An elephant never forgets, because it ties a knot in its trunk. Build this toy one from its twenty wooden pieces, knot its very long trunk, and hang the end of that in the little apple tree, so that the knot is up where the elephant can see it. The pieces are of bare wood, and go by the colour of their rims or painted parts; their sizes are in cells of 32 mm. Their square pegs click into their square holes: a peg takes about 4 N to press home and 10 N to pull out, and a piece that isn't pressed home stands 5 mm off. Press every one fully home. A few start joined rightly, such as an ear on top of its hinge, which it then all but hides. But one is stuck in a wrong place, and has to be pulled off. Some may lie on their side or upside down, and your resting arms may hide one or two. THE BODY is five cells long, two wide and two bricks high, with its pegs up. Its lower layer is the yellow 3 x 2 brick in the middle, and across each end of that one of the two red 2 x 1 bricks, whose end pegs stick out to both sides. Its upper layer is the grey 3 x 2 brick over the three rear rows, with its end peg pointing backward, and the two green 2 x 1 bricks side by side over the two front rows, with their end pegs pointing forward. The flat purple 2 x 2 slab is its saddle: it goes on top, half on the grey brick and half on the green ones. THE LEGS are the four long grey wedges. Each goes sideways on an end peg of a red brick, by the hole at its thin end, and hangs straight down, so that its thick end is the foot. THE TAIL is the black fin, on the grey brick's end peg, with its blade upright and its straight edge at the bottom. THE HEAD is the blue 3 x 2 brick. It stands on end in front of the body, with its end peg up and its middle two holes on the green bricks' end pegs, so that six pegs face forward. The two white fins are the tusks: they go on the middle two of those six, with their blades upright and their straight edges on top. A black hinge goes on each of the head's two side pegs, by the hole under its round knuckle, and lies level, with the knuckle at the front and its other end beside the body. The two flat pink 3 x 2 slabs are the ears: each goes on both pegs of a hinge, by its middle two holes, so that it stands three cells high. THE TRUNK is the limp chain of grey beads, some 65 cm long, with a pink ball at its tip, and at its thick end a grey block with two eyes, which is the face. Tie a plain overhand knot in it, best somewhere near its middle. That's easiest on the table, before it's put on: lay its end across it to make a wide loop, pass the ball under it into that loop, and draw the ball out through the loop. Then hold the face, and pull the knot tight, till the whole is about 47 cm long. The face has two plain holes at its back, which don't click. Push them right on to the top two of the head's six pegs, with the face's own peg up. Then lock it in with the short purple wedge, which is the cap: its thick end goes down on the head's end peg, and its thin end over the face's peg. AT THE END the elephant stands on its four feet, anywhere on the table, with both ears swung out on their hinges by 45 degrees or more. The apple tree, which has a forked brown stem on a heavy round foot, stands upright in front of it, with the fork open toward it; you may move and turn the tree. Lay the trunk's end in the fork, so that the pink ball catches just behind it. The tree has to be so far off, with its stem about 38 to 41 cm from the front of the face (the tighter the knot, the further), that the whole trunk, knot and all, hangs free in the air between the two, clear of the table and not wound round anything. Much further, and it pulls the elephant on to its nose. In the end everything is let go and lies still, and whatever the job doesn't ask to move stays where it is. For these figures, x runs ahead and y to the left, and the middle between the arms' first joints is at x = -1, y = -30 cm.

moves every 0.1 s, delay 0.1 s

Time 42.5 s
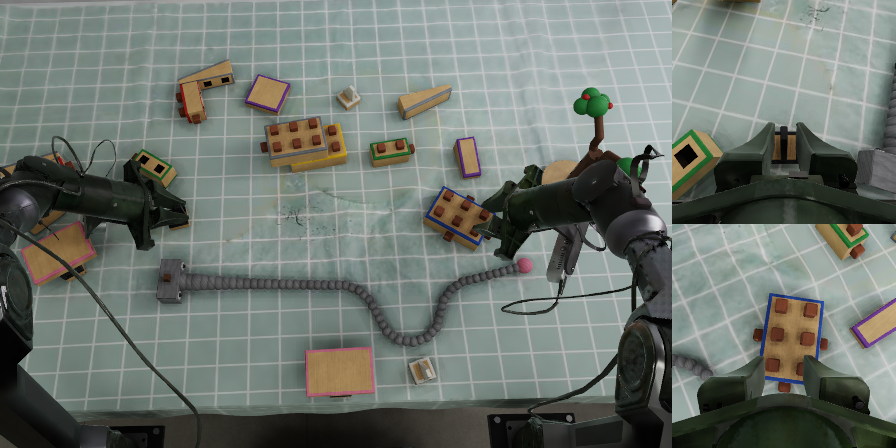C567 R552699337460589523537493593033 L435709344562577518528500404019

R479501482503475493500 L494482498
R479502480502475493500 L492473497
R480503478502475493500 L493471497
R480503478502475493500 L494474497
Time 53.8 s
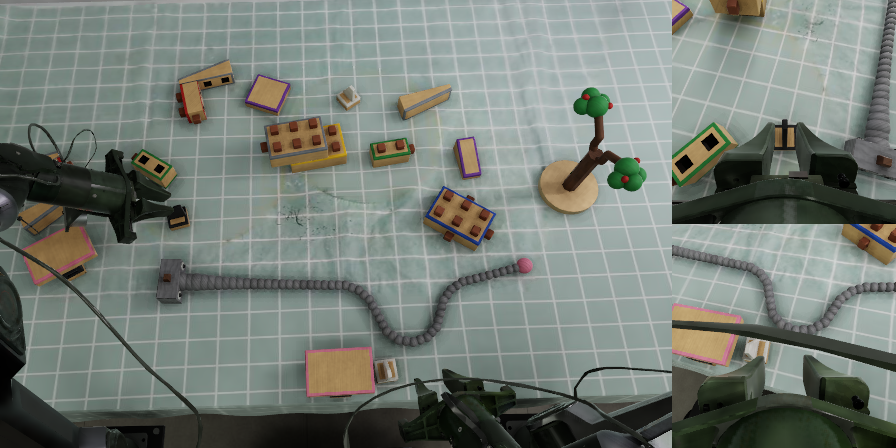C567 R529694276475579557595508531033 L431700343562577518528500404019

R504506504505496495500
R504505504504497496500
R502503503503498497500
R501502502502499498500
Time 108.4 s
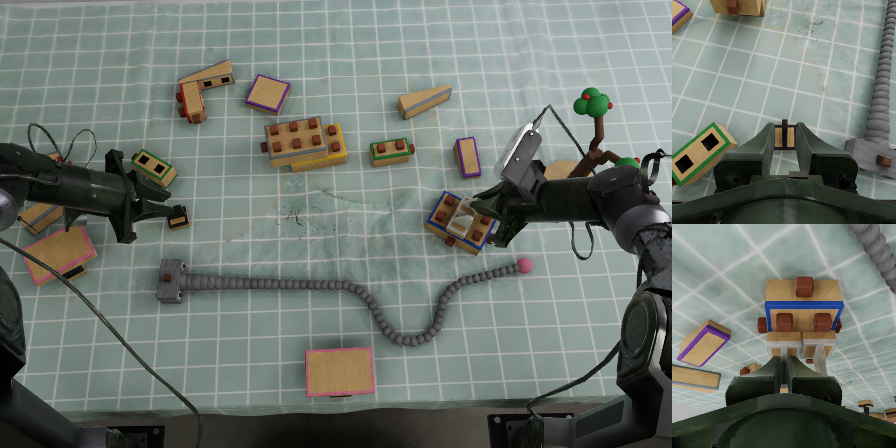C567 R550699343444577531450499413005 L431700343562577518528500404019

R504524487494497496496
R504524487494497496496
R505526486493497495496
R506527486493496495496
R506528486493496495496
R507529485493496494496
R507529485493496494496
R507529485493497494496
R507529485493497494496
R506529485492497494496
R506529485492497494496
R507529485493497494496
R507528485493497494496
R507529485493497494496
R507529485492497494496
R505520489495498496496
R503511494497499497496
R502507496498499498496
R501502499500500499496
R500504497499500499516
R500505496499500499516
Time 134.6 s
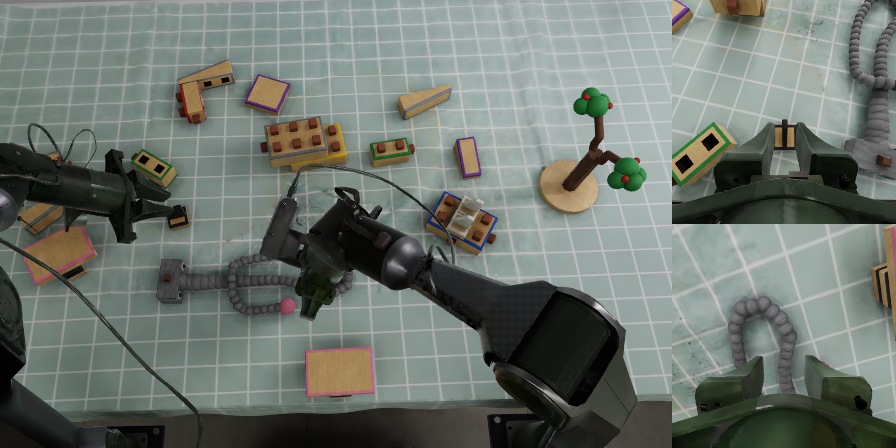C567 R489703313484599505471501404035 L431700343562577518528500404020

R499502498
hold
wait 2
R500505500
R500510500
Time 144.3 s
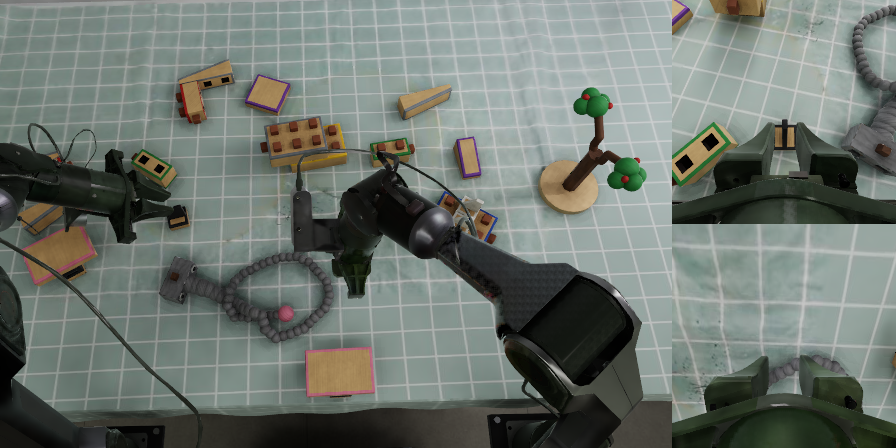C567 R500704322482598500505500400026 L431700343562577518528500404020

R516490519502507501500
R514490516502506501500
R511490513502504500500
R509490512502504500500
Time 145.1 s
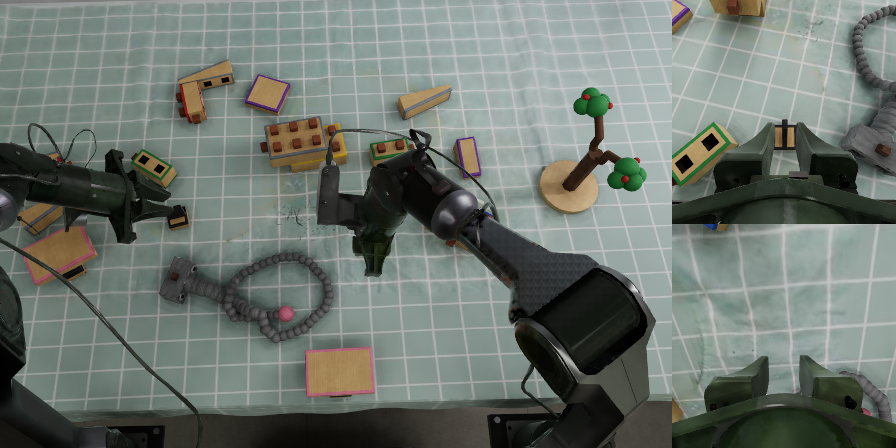C567 R506703328482598502496501400026 L431700343562577518528500404020

R506491508502503500500
R504491506
R503492505
R502492505
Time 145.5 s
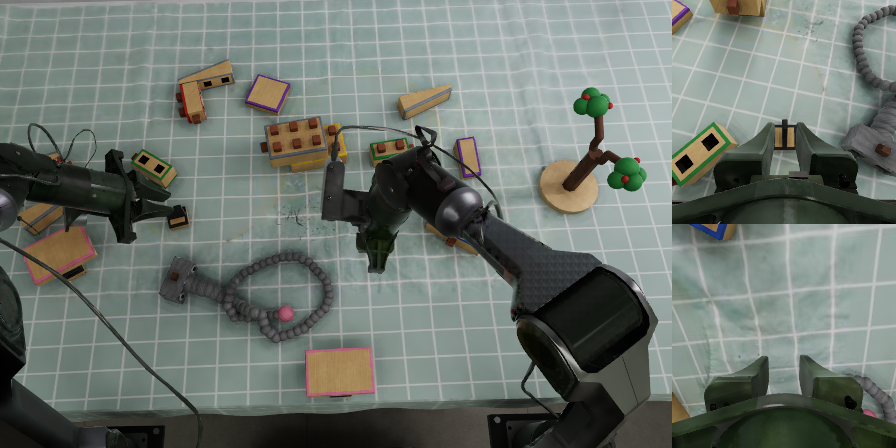C567 R507703329482598502494501400026 L431700343562577518528500404020

R502491505
R502491505
R502492505
R502492505
R502491505
R502491505
R502492505
R502491505
R502491505
R502492505
R502492505
R502491505
R502492505
R502492505
R502491505
R502491505
R502492505
R502492505
R502492505
R502492505
R502491505
R502492504
R502495502
R501496501
R501497501
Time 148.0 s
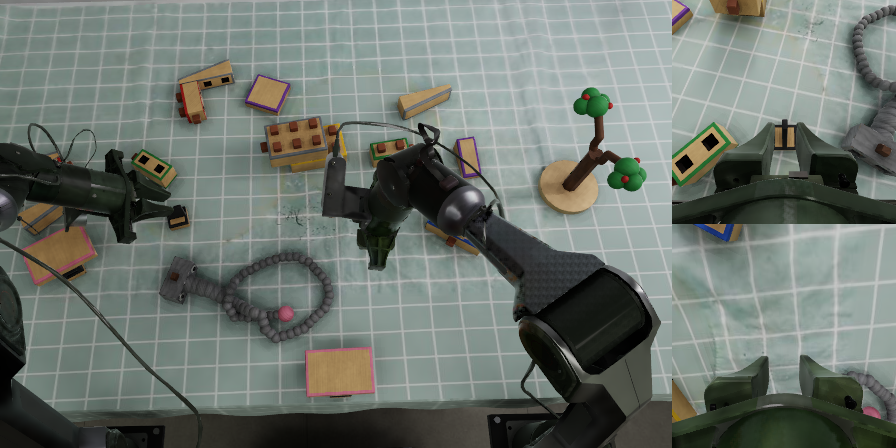C567 R508702330482598504494502400026 L431700343562577518528500404020

R501497501
R501497501
R501497501
R501497501
R501497501
R501498501
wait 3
R495496498499501500509 L501497495501502502540
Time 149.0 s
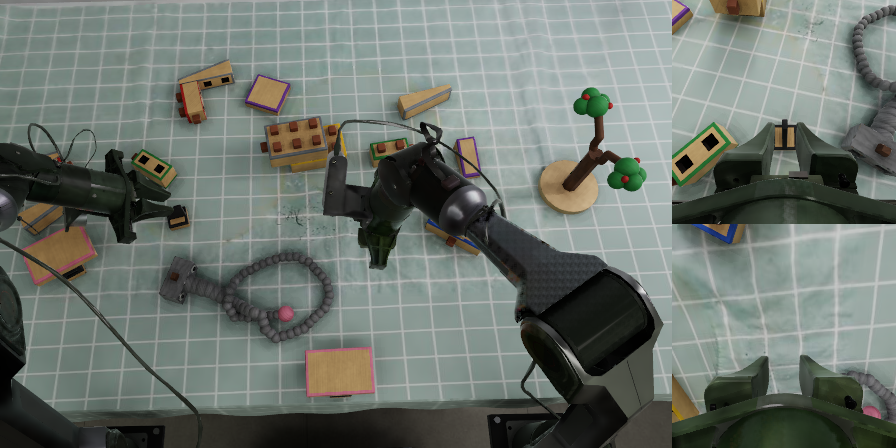C567 R508701331482598504493503400026 L431700343562577518528500404020

R490492495499503500509 L502494491501504503540
R479486488497508498505 L503489482502508507540
R470484481495511497500 L505486473502511510536
R476488484496509498500 L506490476500510508523
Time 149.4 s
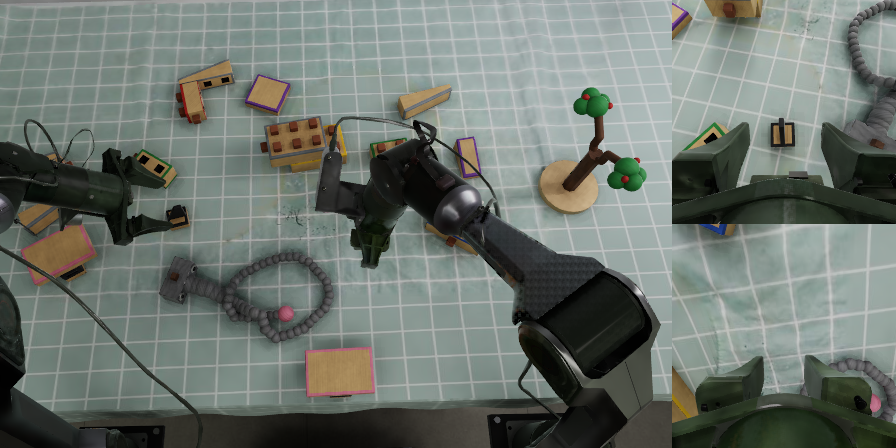C567 R504697329483598504487502401035 L431697341559579518524504403073

R475498481495512497500 L506495474499511508508
R473507478494515495500 L505499472499513509500
R479509483496512496500 L504501477499510507500
R477513480496512496500 L504504478499512508500
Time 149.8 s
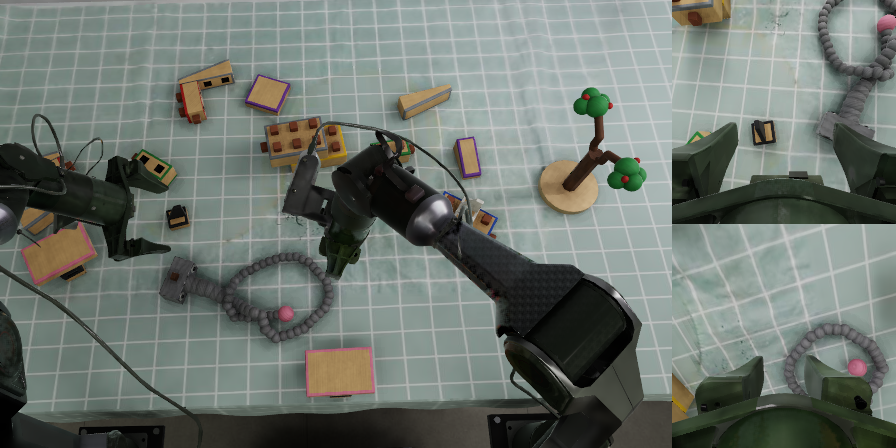C567 R496694323486599502473498404035 L433694334552584512513507401089

R475516478496514495500 L503507477499515509500
R480515483496512495500 L503507481499513507500
R478515479497513495500 L502507481499513508500
R478515478497513495500 L501507480499513508500
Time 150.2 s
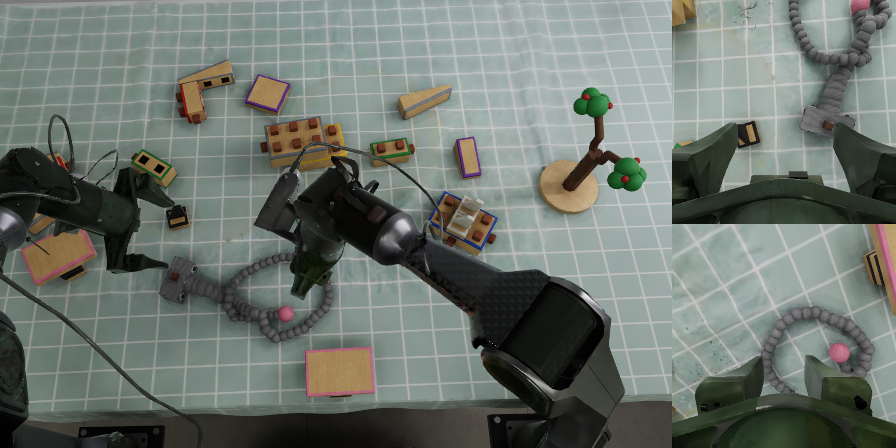C567 R488697316490600501459497409035 L434695328546589505498507400089

R481514480498513496500 L501506482499513507500
R483514480498511496500 L500506484499512506500
R485513483499509496500 L500505486499510506500
R487512485499508496500 L500504486499509505500
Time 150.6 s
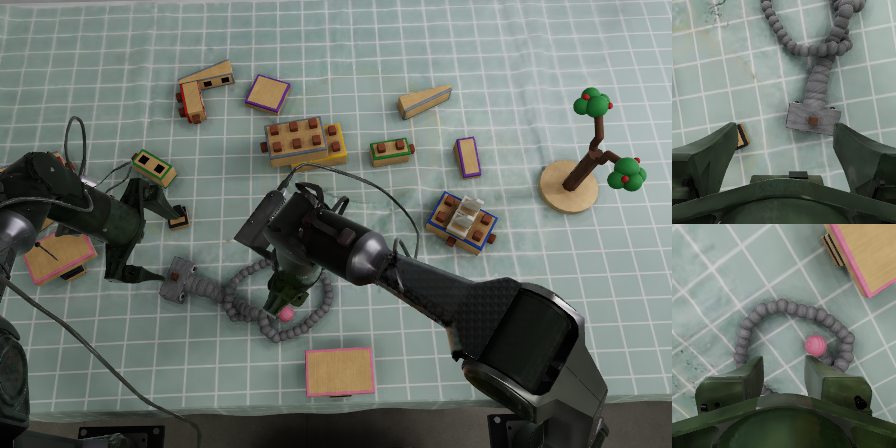C567 R482700310494600501446498416035 L434697324540592500486506401089

R490511487499506497500 L500503488499508504500
R492510489499505497500 L500503490499507504500
R494509491499504497500 L500503491499506503500
R494509492499503497500 L500503491499505503500
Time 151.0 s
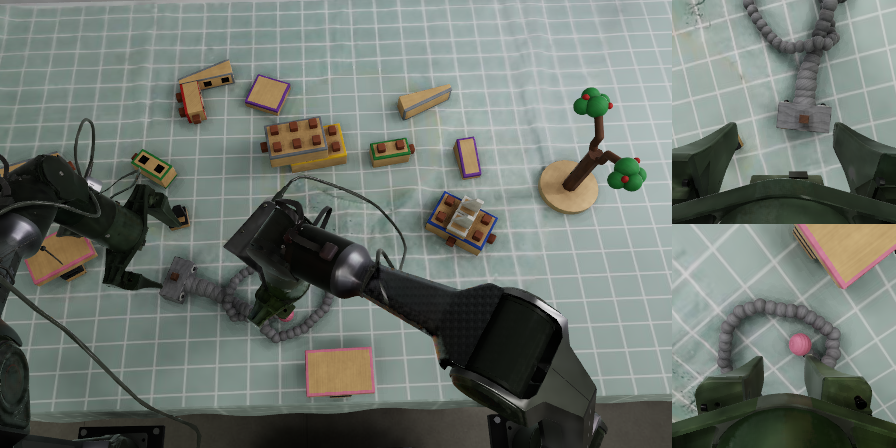C567 R479701307496600501441499419035 L434698322536593498481505402089

R495509491499503498500 L499502491499505502500
R494509491500503498500 L500502492500506502500
R495509491500503498500 L500502492500506502500
R496509494 L500502493499504502500
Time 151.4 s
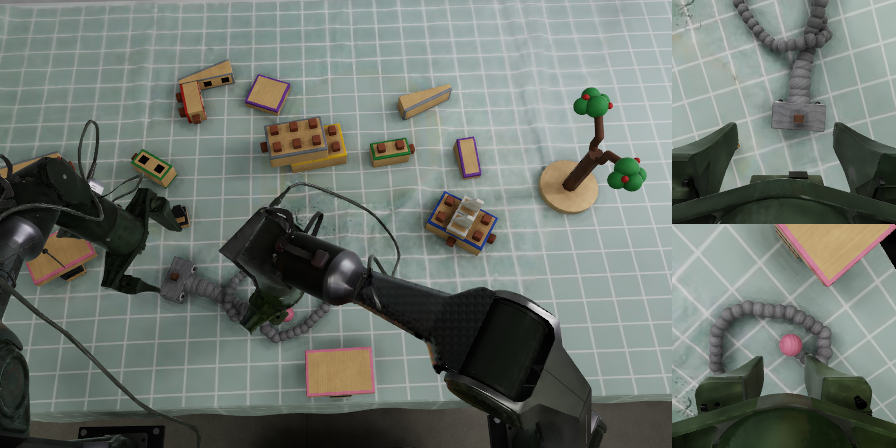C567 R478702304497600502437499422035 L434698320534594496477505403089

R498508496 L500502495499503502500
R499508498 L500502496
R499507498 L500501496
R499507498 L500501496
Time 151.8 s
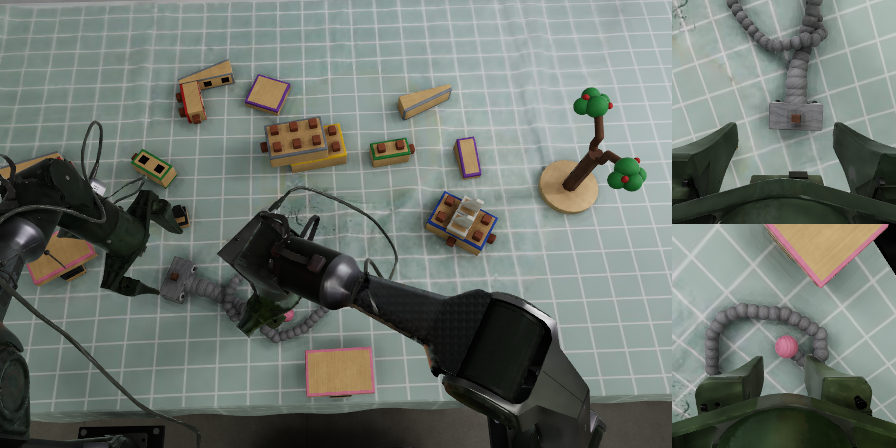C567 R477702304497600502436500423035 L434698320533594496475504403089

R499507498 L500501496
R499507498 L500501496
R499507498 L500501496
R499506498 L500501496
R499504499 L501501497
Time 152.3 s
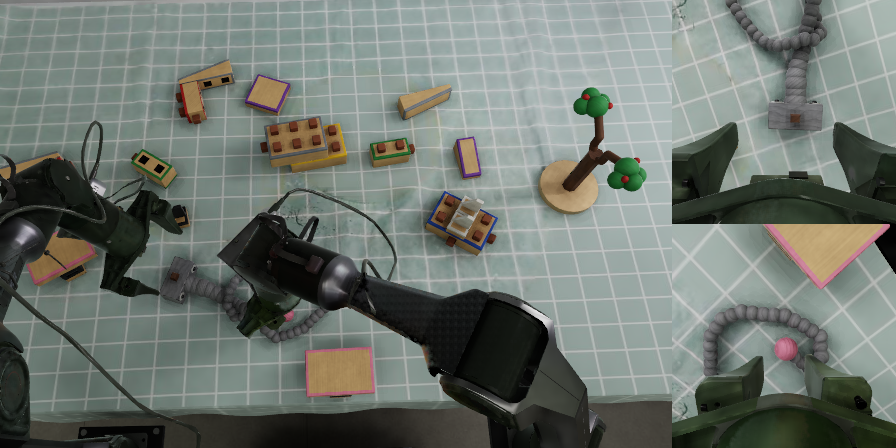C567 R477703304498600501436500423035 L434698319533594496475504403089

L501501498
hold
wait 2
R500505499 L501505498
R500509499 L502509498
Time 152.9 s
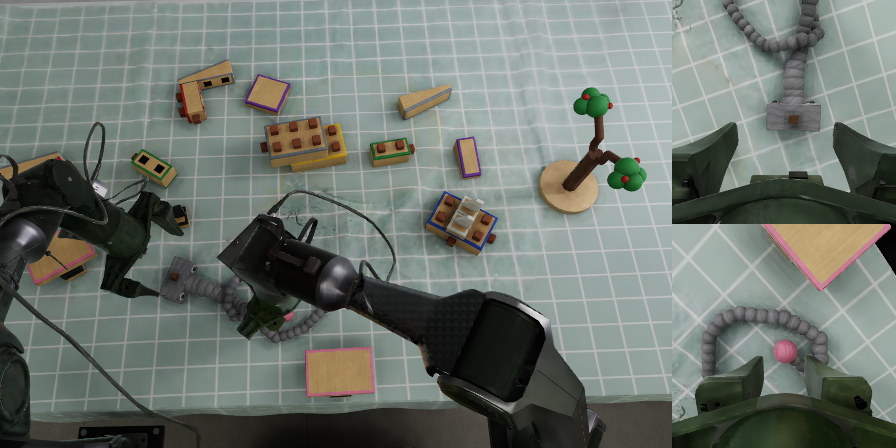C567 R477704303499600501437500423035 L434698319533594495474504404089

R501519499499500499500 L504519497499500499500
R503526499 L505526499
R503523499 L504523501500500499500
R503519499 L505521502
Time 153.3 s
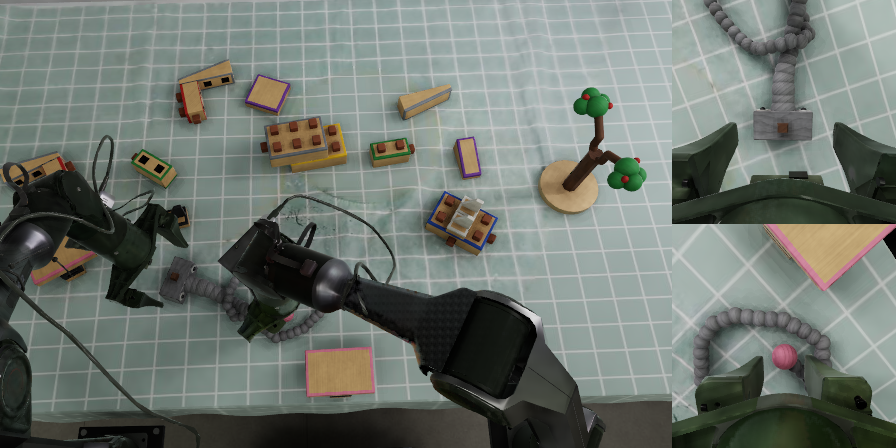C567 R477710303500600501437500423035 L435704316533594492473501404089

R502515498 L505519503
R502514498 L505519502500499499500
R502510499 L504513503
R502508499 L503511503
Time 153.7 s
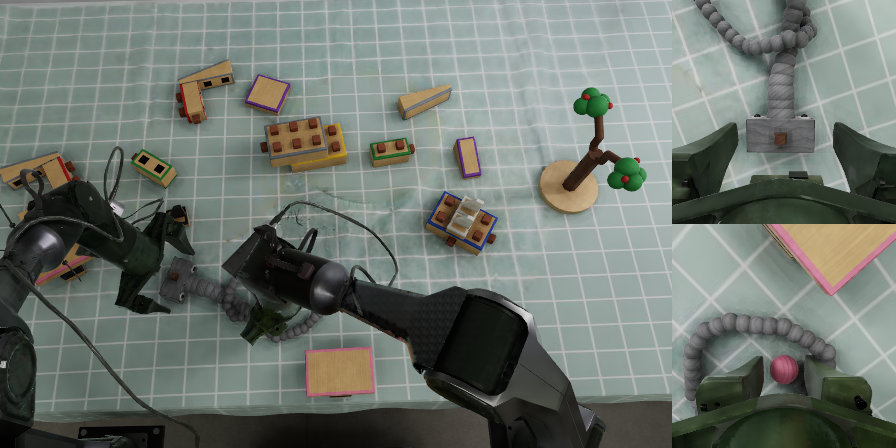C567 R477713303500600501437500423035 L436709315533594491472500404089

R502506499 L503511503
R502507499 L503512502500499499500
R502506499 L503510502
R502503499 L502508503
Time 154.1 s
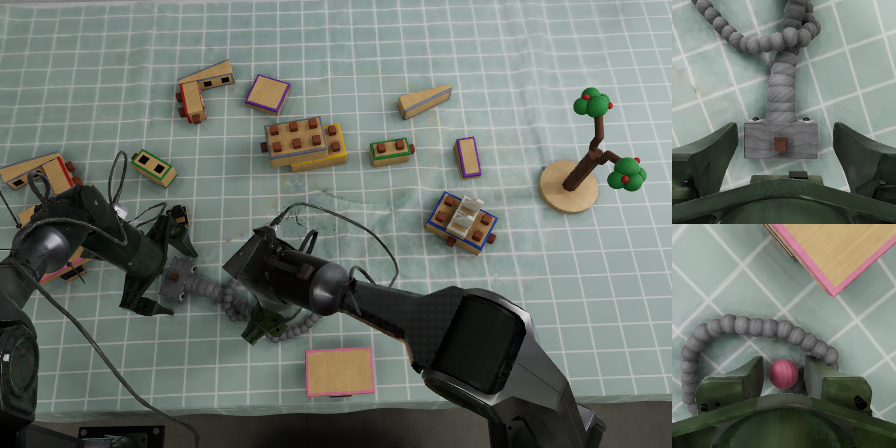C567 R477714303500600501437500423035 L437711315533594491473500404089

R502500498 L502508503
R502500499 L502505503
R502500499 L501502504
R502500499 L501501504
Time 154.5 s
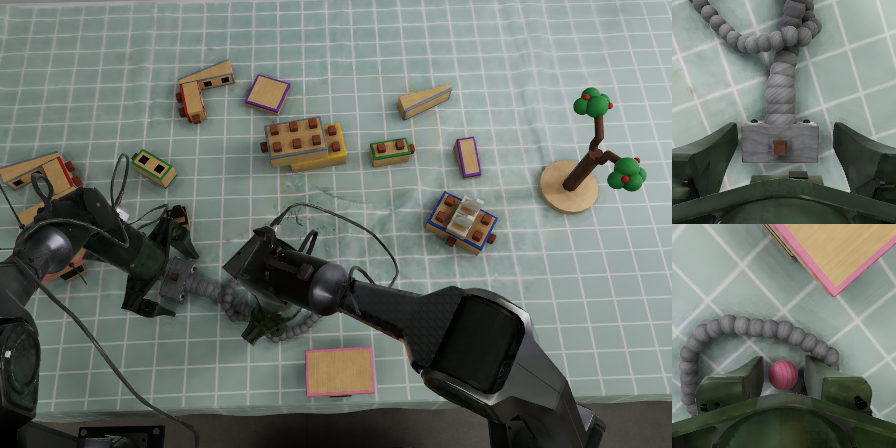C567 R477715303500600501437500423035 L437712315533594491473500404089

R502500499 L501501504
R502500499499499499465 L501501504
R502500498499499499465 L501501504
R501500498500500499472 L501501504
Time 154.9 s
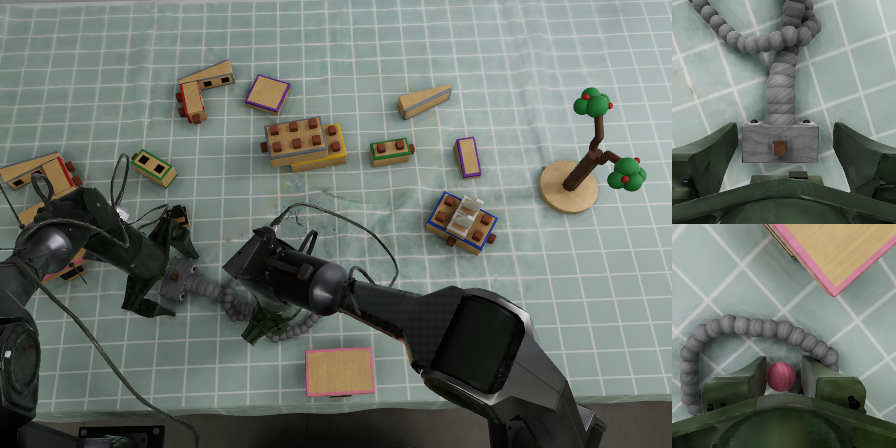C567 R477715303500600501437500423029 L437712315533594491473500404089

R501500499500500500472 L500501503
R501500499500500500472 L500501503
L499500503500500500460
L499500503500500500460
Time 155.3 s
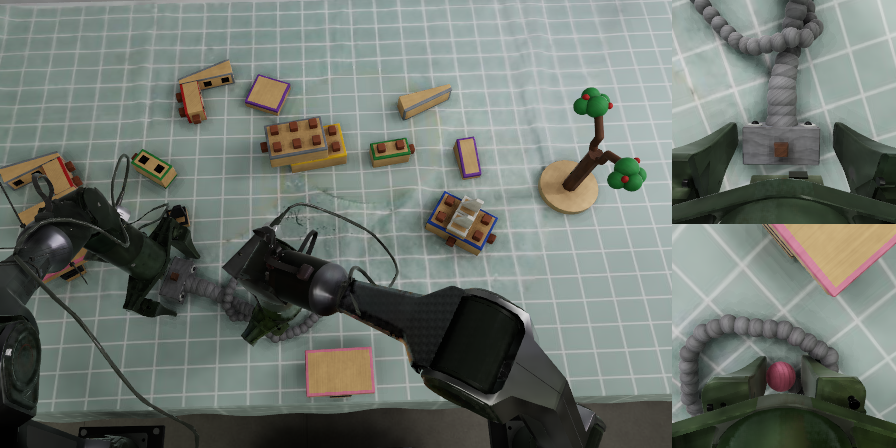C567 R477715303500600501437500423029 L437713315534594491473500404081

R502500499 L499500502500500500460
R502500499 L499500501500500500460
L499500501500500500460
L499500501500500500460
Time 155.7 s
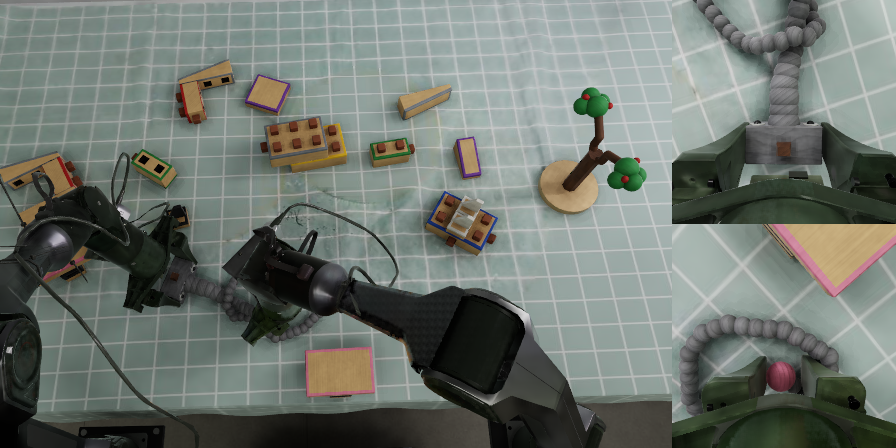C567 R477715303500600501437500423029 L437713316534594491473500404063

hold
R502500499
hold
hold
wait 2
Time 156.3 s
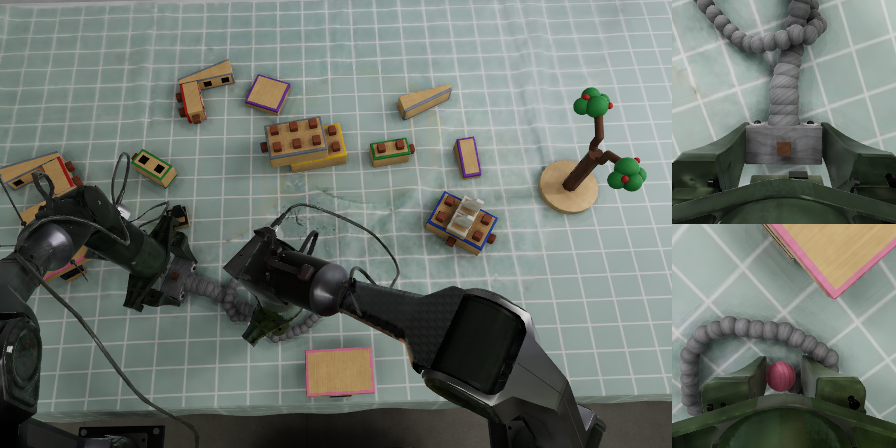C567 R478715303500600501437500423029 L437713316534594491473500404063

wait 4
R500497500
R500495500
R499487500501500502490
R499480500502500503490
R502469501503500505490
R504463500503500506490
R515464499503501505490
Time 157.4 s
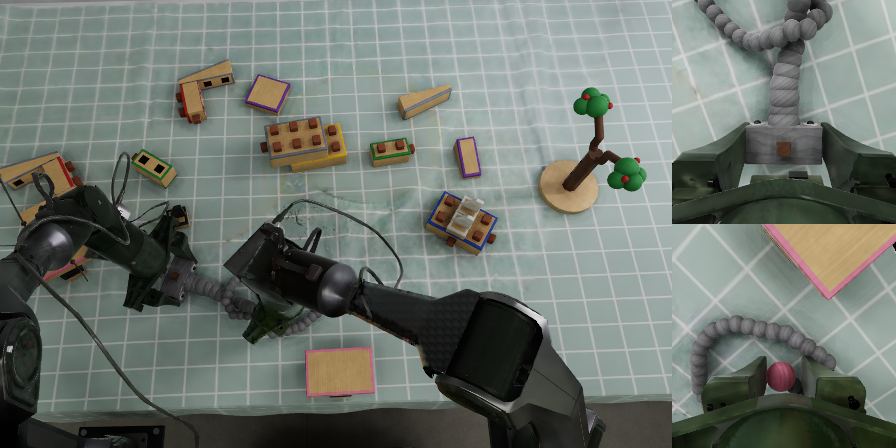C567 R478709303496600503437500423029 L437713316534594491473500404063

R526467497502501504490
R537477497501501501490
R542485497500501499490
R532491498
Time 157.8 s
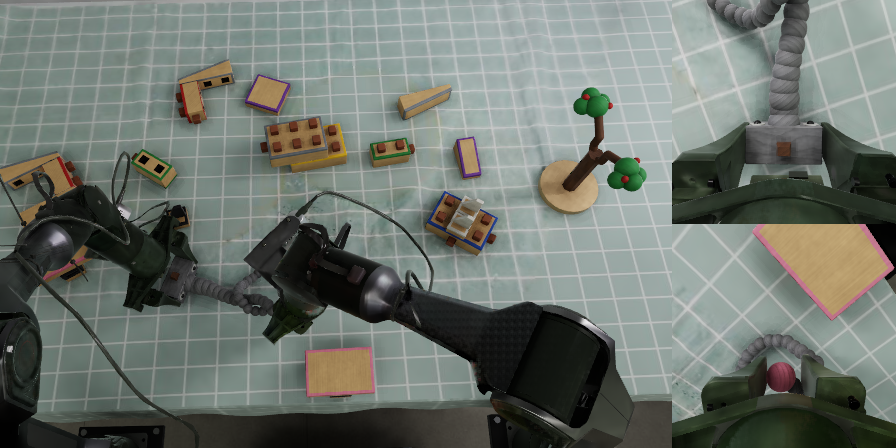C567 R487699302493600505436499424029 L437713316534594491473500404063

R532493498499501498490
R535493498
R531493498499500498490
R534494498499501498490
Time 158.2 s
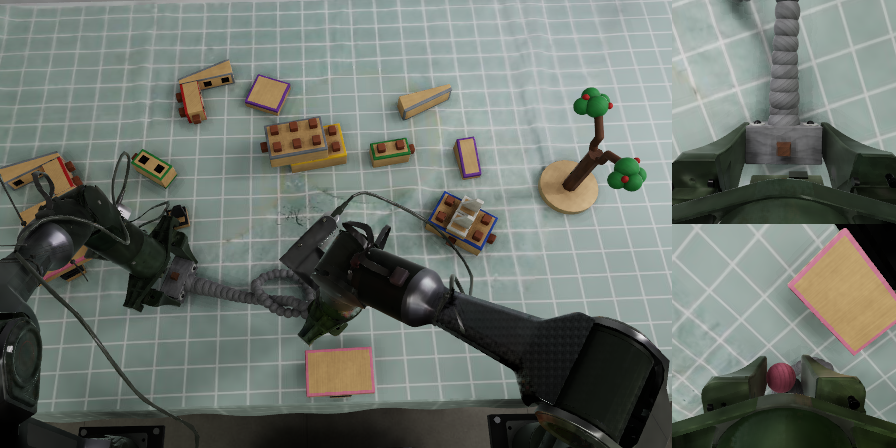C567 R499698301496600504434500425029 L437713316534594491473500404063

R537494497
R532495498
R533497498499501499490
R536498498
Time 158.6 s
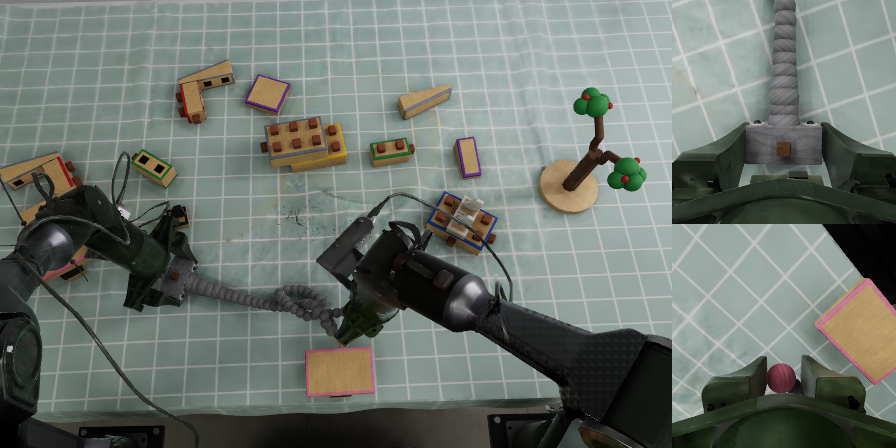C567 R511697300498600503433501425029 L437713316534594491473500404063

R531498498499501499490
R532498498499501499490 L501498500
R535498498499501499490 L501496500
R531499498 L501495500
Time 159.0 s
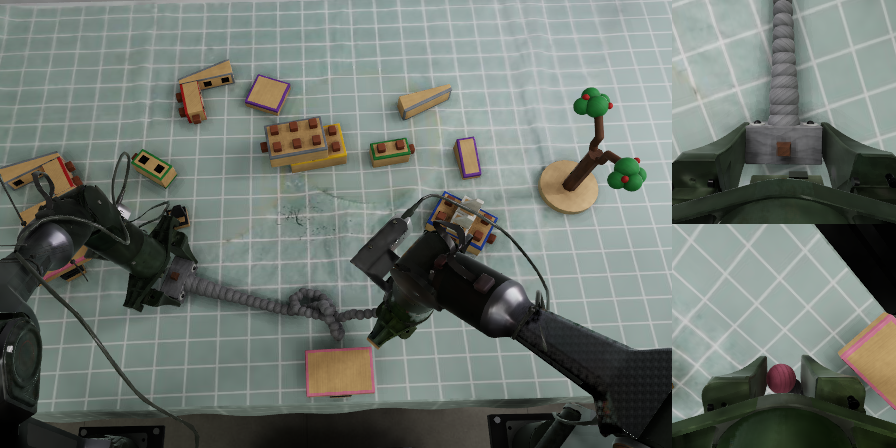C567 R523697299499600502432501427029 L437713316534594491473500404063

R533499497499501499490 L504488499
R536499497499502500490 L508481498
R531499497 L509480497
R532499497 L517478496
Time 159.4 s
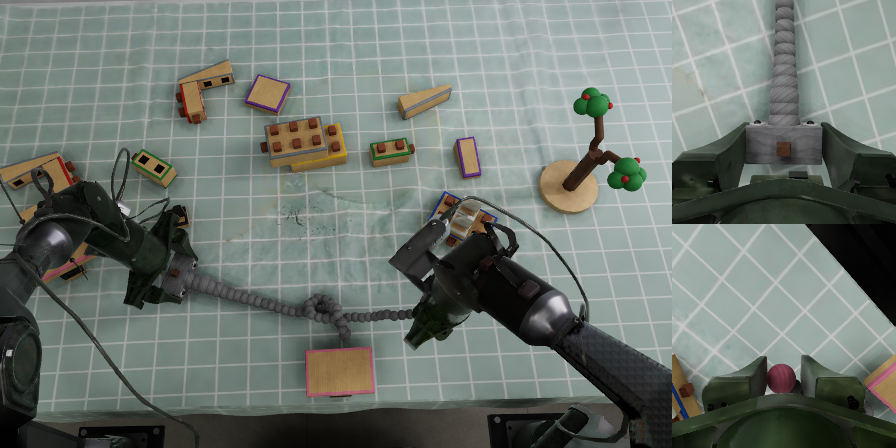C567 R534697299500600501430501428029 L438710316534594491473500404063

R536499497500501500490 L523476495500499500490
R531499497 L521479496
R532500496501501501490 L527483495
R536500496502501501490 L534487495
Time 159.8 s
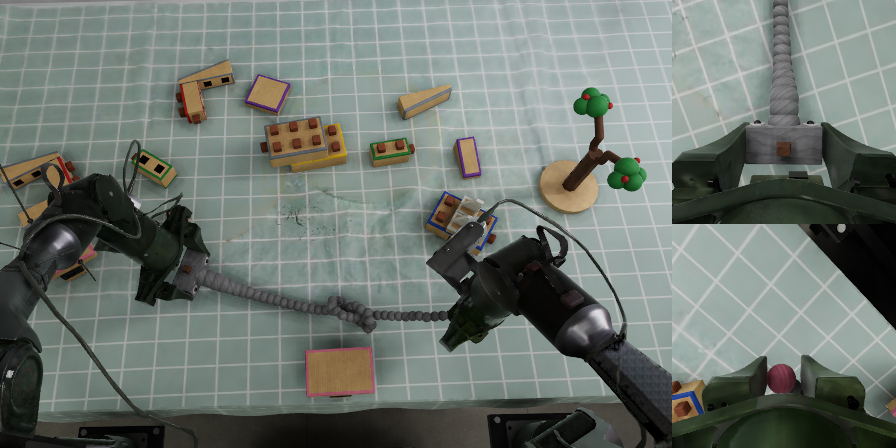C567 R545697298500600502429501430028 L445704316534594491474500403063

R529499497 L530490495
R527499498502501501490 L532492496501498499490
R529499499502501501478 L537494497501497499490
R525499499501501501478 L534494499502497499490
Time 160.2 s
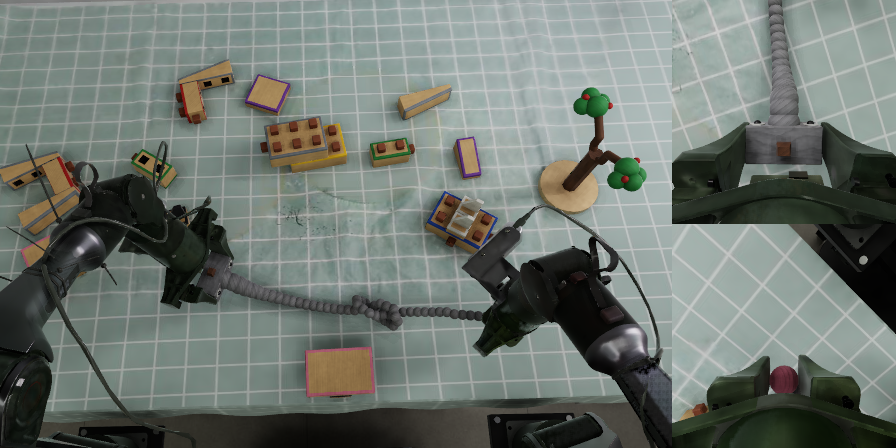C567 R557698297500600503427503431024 L456703313533594489473498404063

R526499499501500500478 L537495500502496499490
R528499499 L540496499502496499490
R523499499500500500490 L534497499501497499490
R524499499500500500490 L536498498500497498490
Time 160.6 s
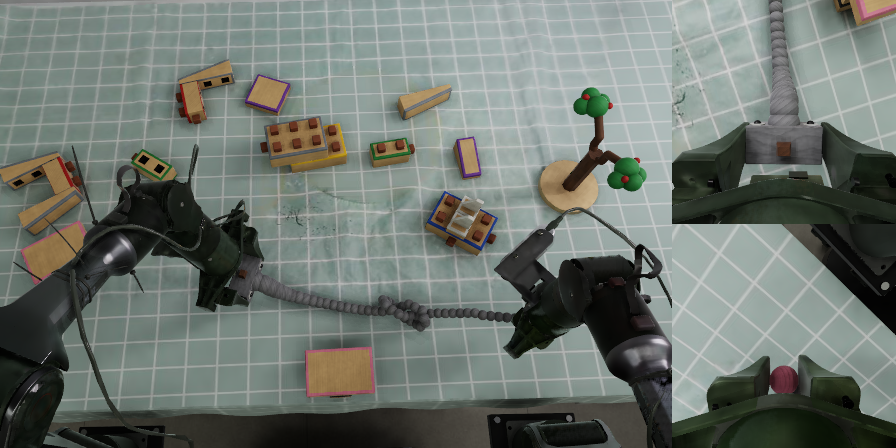C567 R565698296501600504427503432024 L466702313533594491475499403063

R527499498500501500490 L540498498500497498490
R523499498 L535498498500497499490
R524499498499500500490 L537497498501496499490
R528499498499501500490 L540497497501496499490
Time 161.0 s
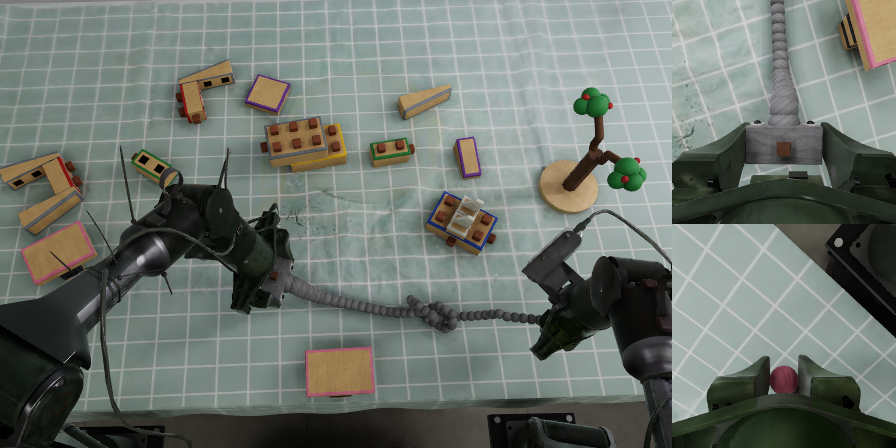C567 R574698296502600504426504433024 L478702313533594491476499403063

R524499499 L535498498501497499490
R527499500498500501490 L536498498
R532499501 L538498498501497499490
R528498502499500501490 L533498498
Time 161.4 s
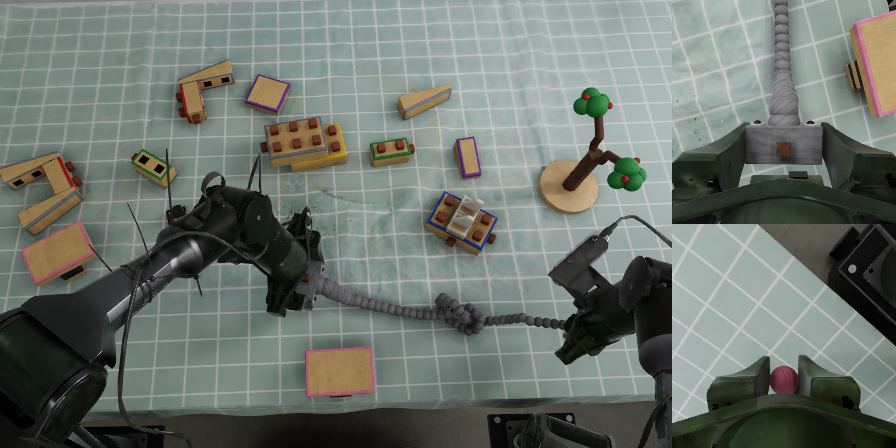C567 R582698294502600502424502435024 L489702312534594492478499402063

R532498501 L535498497
R538498501500501501490 L537498497
R532499502 L531498498
R534500502 L528497498501498499490
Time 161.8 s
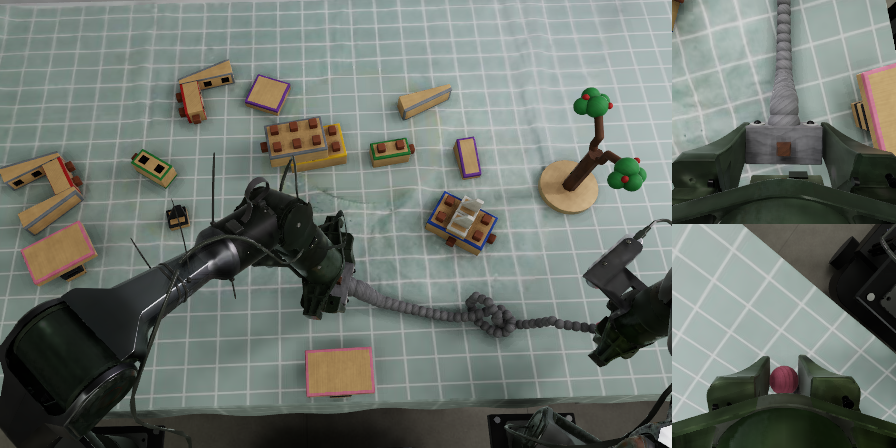C567 R594699292500600499423499436024 L502702311534594492480499402063

R539501500 L527497498
R535501501 L523497498
R538502500502500499490 L518497498
R540504499 L514497498500498500490
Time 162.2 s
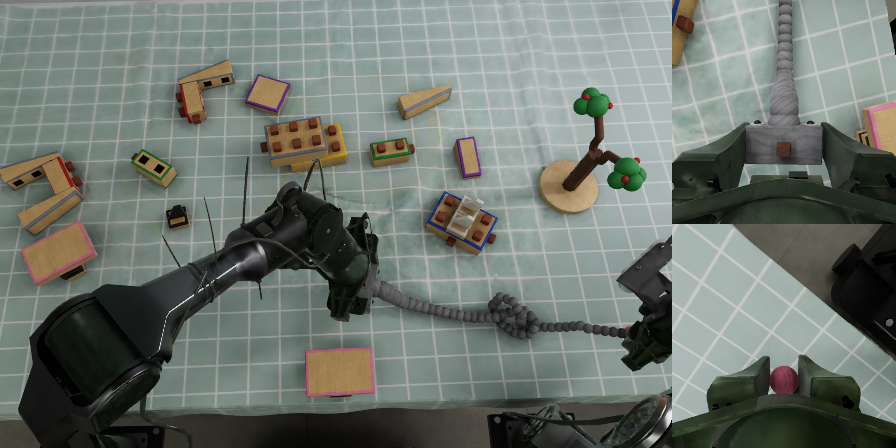C567 R604700291499600498423498436024 L510702311535593493481500402063

R533503500 L509498498
R529502500 L505498498
R528502500 L503498499
R528502500 L502497499
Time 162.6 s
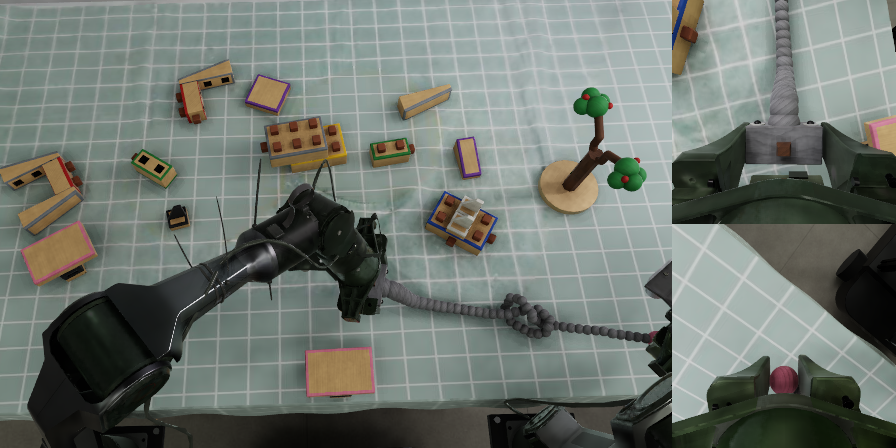C567 R611701290499600499423498436024 L512702311535593494483500402063

R527502501 L502497499
R524502501 L501497499
R522501501501500498490 L501497499
R519501502 L501497499
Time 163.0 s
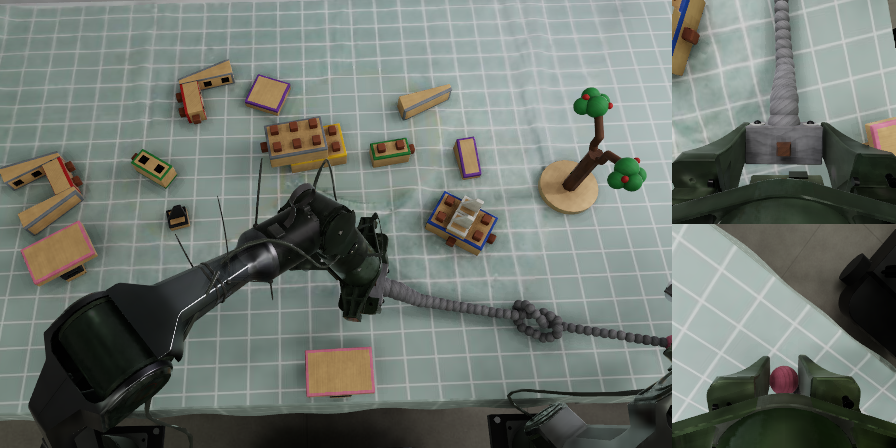C567 R618702289498600499423498436024 L512702311535593494483500402063

R517500502 L501497498
R517500502 L501497499
R518500501 L501498499
R517500502 L500498499
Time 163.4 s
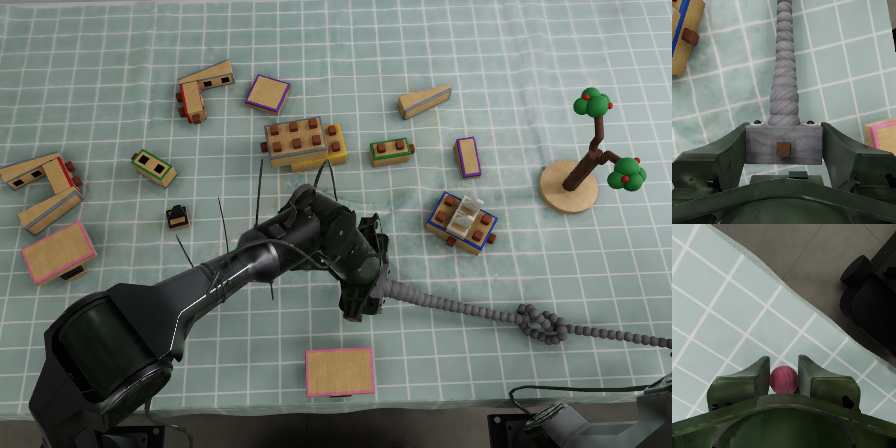C567 R620703288498600499423497436024 L512702311535593494483500402063

R516499502 L500498499
R516499502 L500498499
R514499502 L500498499
R512498503 L500497499
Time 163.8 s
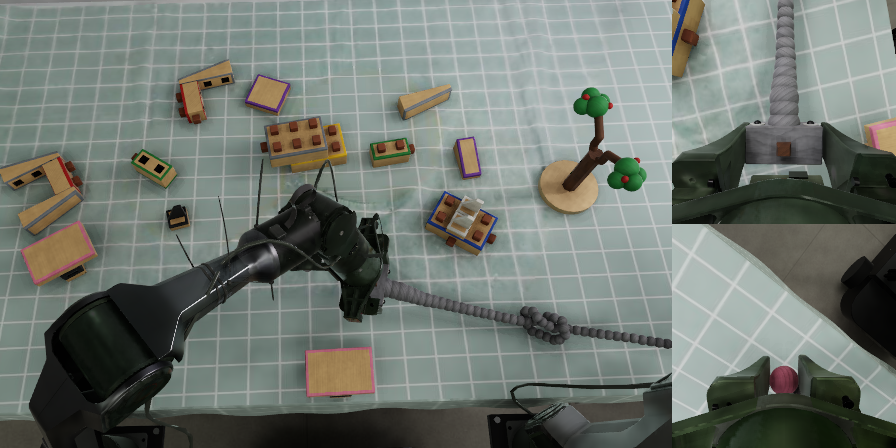C567 R622703288498600499423497436024 L512702311535593494483500402063

R511498503 L500497499
R510499503 L500498499
R510499503 L500497500
R509499503 L500497500
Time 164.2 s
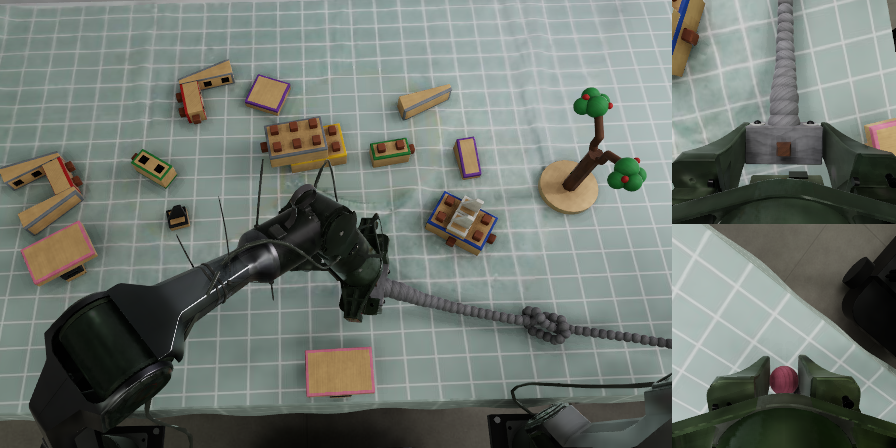C567 R623703288498600499423498436024 L512702311535593494483500401063

R509498503 L500498500
R509498503 L500498500
R509498503 L500498500
R509498503 L500497500
R509498503 L500497499
R508499502 L500498499
R506499501 L500498500
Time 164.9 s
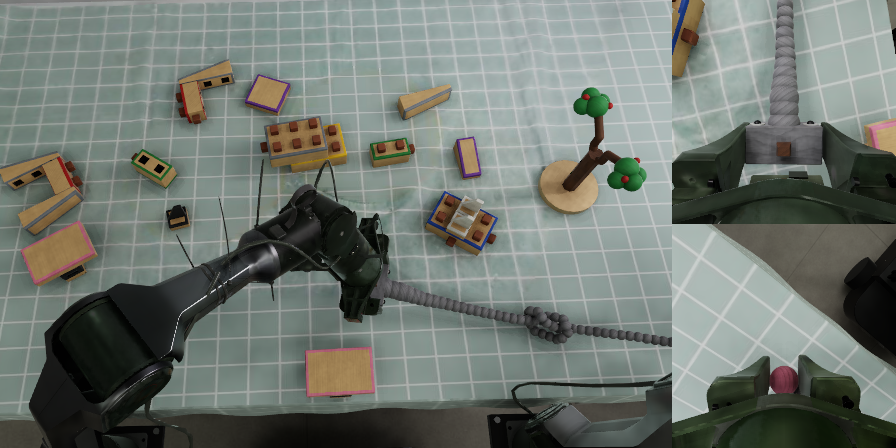C567 R624703289499600499423498436024 L513702311535593494483500402063

R504500501 L499498501
R503499501 L499498501
R503499501 L499498501
R503500501 L499498501
R503499501 L499498501
R503499501 L499498501
R503499501 L500498501
R503499501 L500498500
R503499501 L500498500
R503500501 L500498500
